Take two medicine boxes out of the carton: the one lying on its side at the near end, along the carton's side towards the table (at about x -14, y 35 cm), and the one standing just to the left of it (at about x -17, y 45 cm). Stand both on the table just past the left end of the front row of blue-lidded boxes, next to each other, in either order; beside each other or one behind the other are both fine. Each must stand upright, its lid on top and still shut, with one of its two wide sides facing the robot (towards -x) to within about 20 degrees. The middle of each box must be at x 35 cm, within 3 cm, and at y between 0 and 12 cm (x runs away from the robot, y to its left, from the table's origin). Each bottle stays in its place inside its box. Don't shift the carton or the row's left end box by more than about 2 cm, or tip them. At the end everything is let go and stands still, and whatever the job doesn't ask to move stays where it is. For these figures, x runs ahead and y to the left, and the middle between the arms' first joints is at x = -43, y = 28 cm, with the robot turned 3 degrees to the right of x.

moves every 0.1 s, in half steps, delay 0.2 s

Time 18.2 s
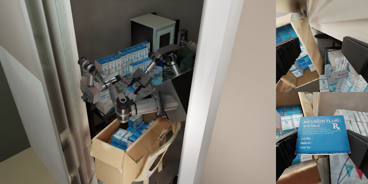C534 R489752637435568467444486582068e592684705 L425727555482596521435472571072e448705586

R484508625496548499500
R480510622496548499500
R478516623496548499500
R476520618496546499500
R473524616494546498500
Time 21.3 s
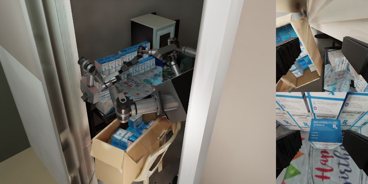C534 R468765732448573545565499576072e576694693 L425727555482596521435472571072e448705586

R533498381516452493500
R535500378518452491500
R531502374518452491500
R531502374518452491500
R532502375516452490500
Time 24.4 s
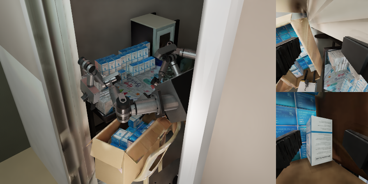C534 R499799613441581492431455556072e562694673 L425727555482596521435472571072e448705586

R497522503
R499510502
hold
hold
hold
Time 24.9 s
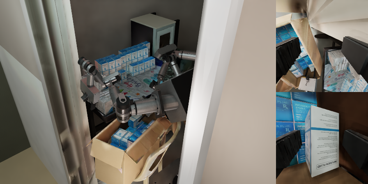C534 R498804614442581492431455557072e562699673 L425727555482596521435472571072e448705586

R497504500
R493508502
R495514503
R495518503
R497520500
R501518498
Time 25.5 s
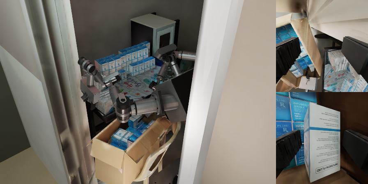C534 R497807614442581492431456557072e561700673 L425727555482596521435472571072e448705586

R513510490493498489500
R523504485486496480500
R517500486481494476500e512492526
R516502484478492471500
R513502485476494469500
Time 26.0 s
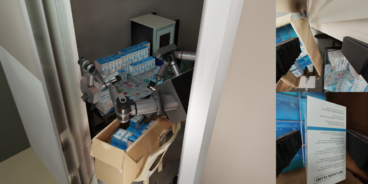C534 R501810611453587482423470556072e562702675 L425727555482596521435472571072e448705586

R513502485476494469500
R510502488481496479500
R508502491486500486500
R503502497495500493500
hold
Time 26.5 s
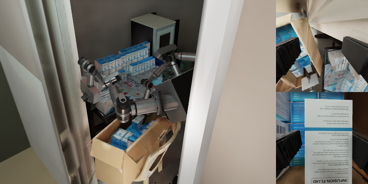C534 R505810607476590464416499554072e566709681 L425727555482596521435472571072e448705586

hold
hold
R500500500500500500495
R500498500500500500495
R500498500500500500493
R500500500500500500493
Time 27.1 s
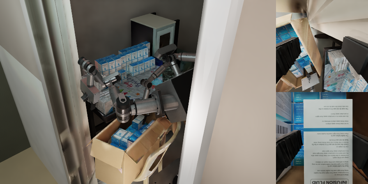C534 R505810607476590463416500554069e566710681 L425727555482596521435472571072e448705586

R500500500500500500493
R500500500500500500493
R500500500500500500493
R500500500500500500493
R500500500500500500493
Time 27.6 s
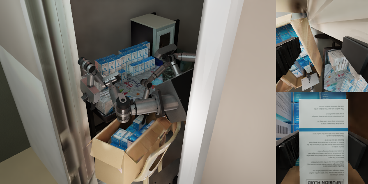C534 R505810607476590463416500554057e566710681 L425727555482596521435472571072e448705586

R500500500500500500493
R500500500500500500495
R500500500500500500495
R500500500500500500506
hold
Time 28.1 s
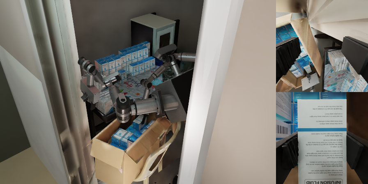C534 R505810607476590463416500554055e566710681 L425727555482596521435472571072e448705586

hold
hold
R500482500
R502464501
R501428498
R500396500
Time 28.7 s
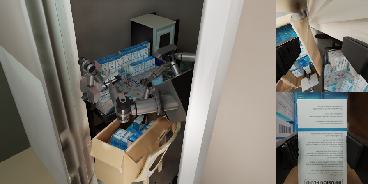C534 R505807607477590463416500554055e567706682 L425727555482596521435472571072e448705586

R498382506
R498380512
R497384519
R496388523
R496416517
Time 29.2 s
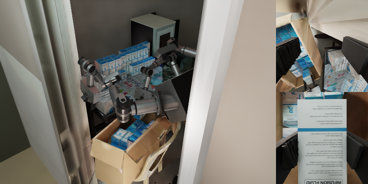C534 R506778609477590464416501554056e570691685 L425727555482596521435472571072e448705586

R497448510
R498476506
R499494502
hold
hold
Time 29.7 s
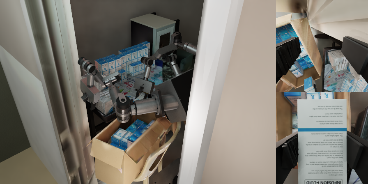C534 R506765612477590464416500554056e574683689 L425727555482596521435472571072e448705586

R500498513492508494500
R498496527486516488500
R498492558475532477500
R499490578464546465500
R496488591460554461500
R498488590460554461500
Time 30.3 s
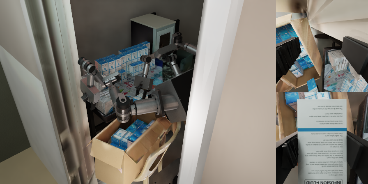C534 R506763623483586452433525570056e579688695 L425727555482596521435472571072e448705586

R498490592461554459500
R496490591460552461500
R498496590460552461500
R501498592458556460500
R503504589458554460500
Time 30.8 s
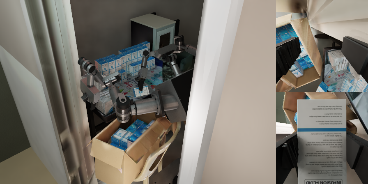C534 R505760647483569430491570571056e588699704 L425727555482596521435472571072e448705586

R507510587460552458500
R506516589461554459500
R507520585460554461500
R511526583460552461500e542558515
R513530584461552459500e547558513
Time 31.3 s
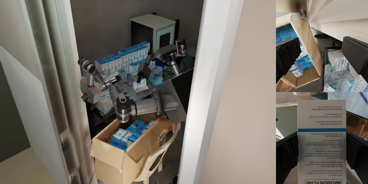C534 R506762671466549420550582529056e597710710 L425727555482596521435472571072e448705586

R514534585460554458500
R516532584458552460500
R514534583460552461500
R513532584461554459500
R516532584461552459500e553526508
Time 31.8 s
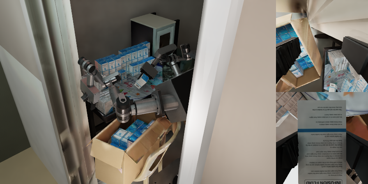C534 R509769694442536427577554466056e610721713 L425727555482596521435472571072e448705586

R516530584460552461500e550526506
R509526579463548466500
R513536568470540470500
R506534552478528479500
R503536539488516487500
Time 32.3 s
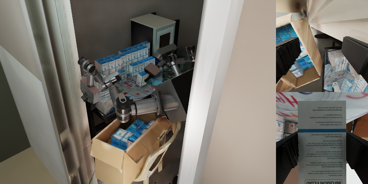C534 R512778715425538446561508421056e619726714 L425727555482596521435472571072e448705586

R498538527495508493500e473538482
R497538519e461544475
R498528512
R496518507
R497508503499500502517
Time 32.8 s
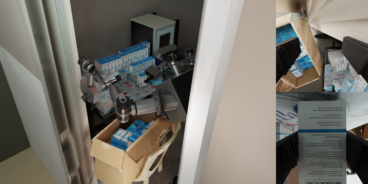C534 R513787723424540450555499416056e614731711 L425727555482596521435472571072e448705586

R498500499499500502517
R498500499500500500505
hold
hold
hold
